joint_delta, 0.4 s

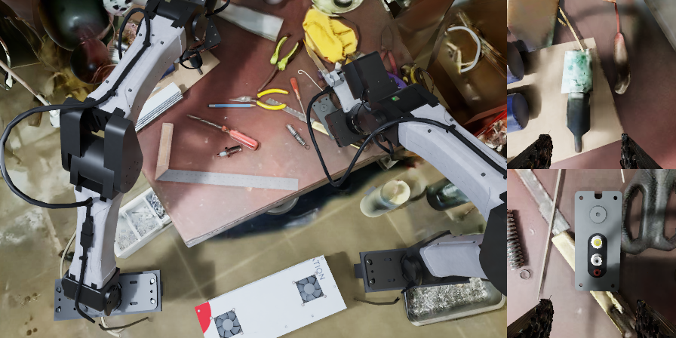R joints 21 87 54 -40 0 -2, 296 -193 79, 28 11 -95, 39 -92 0, 54. L joints -27 136 122 -57 -14 -46, 502 104 86, 39 7 -92, 35 -94 7, 45. Camera 8 17 898, 25 -2 -97, -9 -100 0

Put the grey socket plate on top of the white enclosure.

R500500500500500500499 L503504504490498499499
